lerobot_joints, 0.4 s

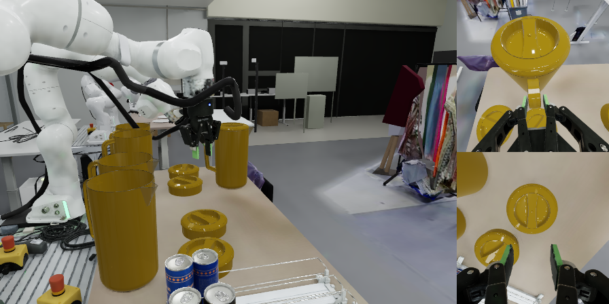R joints 30 5 4 -99 0 106 -86, 504 -77 254, 1 0 -100, 86 52 1, 44. L joints -1 -10 -9 -141 39 170 -47, 587 285 188, 64 3 -77, 5 -100 0, 39. Camera 352 -964 503, 24 93 -26, 97 -25 0
{"right_j1.pos": 29.9, "right_j2.pos": 5.4, "right_j3.pos": 3.9, "right_j4.pos": -98.9, "right_j5.pos": 0.1, "right_j6.pos": 106.3, "right_j7.pos": -85.7, "right_grip.pos": 50, "left_j1.pos": -0.6, "left_j2.pos": -9.5, "left_j3.pos": -8.6, "left_j4.pos": -141.1, "left_j5.pos": 39.2, "left_j6.pos": 169.9, "left_j7.pos": -47.3, "left_grip.pos": 45}

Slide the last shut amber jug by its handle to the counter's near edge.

{"right_j1.pos": 28.7, "right_j2.pos": 0.7, "right_j3.pos": 3.8, "right_j4.pos": -92.6, "right_j5.pos": 0.7, "right_j6.pos": 94.6, "right_j7.pos": -87.2, "right_grip.pos": 51, "left_j1.pos": -0.6, "left_j2.pos": -9.5, "left_j3.pos": -8.6, "left_j4.pos": -141.1, "left_j5.pos": 39.0, "left_j6.pos": 169.9, "left_j7.pos": -47.0, "left_grip.pos": 0}
